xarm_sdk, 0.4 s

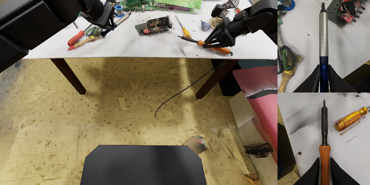R 646 -252 23, 22 53 -82, 92 -39 0, 19. L 664 135 85, 44 -28 -85, -54 -84 0, 15. Base. Camera 215 24 365, 50 0 -87, 1 -100 0
right.set_servo_cartesian([645.8, -252.0, 23.5, -179.7, -35.2, 66.7])
right.set_gripper_position(165)
left.set_servo_cartesian([664.0, 134.6, 84.8, -179.9, -31.7, -32.6])
left.set_gripper_position(130)
base.move(0.0, 0.0, 0.0)

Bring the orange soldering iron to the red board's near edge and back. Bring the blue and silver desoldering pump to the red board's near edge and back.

right.set_servo_cartesian([651.4, -224.9, 24.7, -180.0, -35.7, 64.3])
right.set_gripper_position(0)
left.set_servo_cartesian([657.6, 127.1, 89.4, -179.6, -32.2, -47.6])
left.set_gripper_position(0)
